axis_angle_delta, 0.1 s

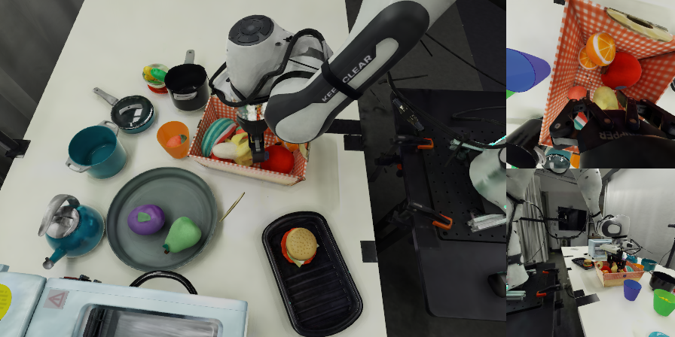R 568 -54 61, -3 0 -100, -17 99 1, 66. Camera 551 354 739, 3 -46 -89, -100 -6 0

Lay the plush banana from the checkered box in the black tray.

position: 0.4 0.0 -0.2; rotation: -0.08 -0.99 -0.13 1.2; gripper: 6.5
